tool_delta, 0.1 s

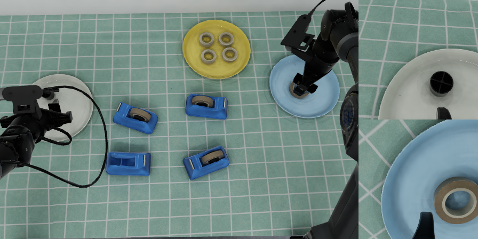R 336 794 413, 0 100 1, 58 0 81, 72. L -289 778 327, -7 68 73, 100 0 9, 45. Camera 858, 3 93 36, 100 -3 0

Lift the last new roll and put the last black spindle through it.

R500500500500500500501 L500491510503503489501
